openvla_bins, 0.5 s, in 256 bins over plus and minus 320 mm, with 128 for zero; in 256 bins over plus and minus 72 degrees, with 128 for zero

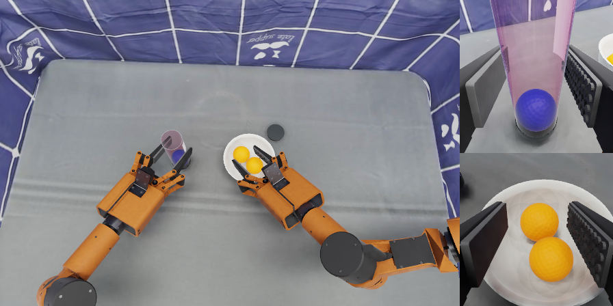R 37 11 688, -46 -45 76, 82 -54 18, 45. L -108 -9 667, 45 -67 59, 88 46 -15, 41. Camera 723, 1 -32 -95

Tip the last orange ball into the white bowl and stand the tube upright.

128 128 128 128 128 128 163 128 131 135 129 129 127 77
